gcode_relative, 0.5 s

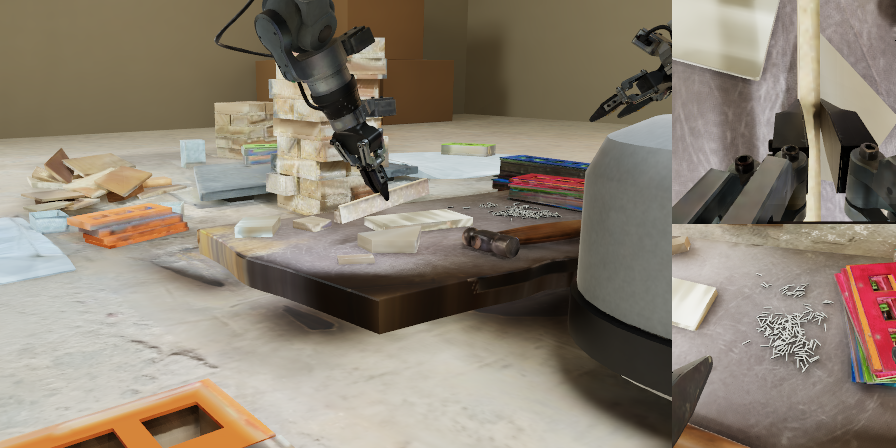R 292 -209 183, 79 12 -60, 16 -99 2, 101. L 414 163 77, -4 -47 -88, -100 -5 7, 11. Camera -371 772 260, 81 -54 -23, -55 -83 -1

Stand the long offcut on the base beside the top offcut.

T2 G91 G1 X35.9 Y-49.3 Z-2.6 A2.7 B-1.5 C-5.1 S3.0
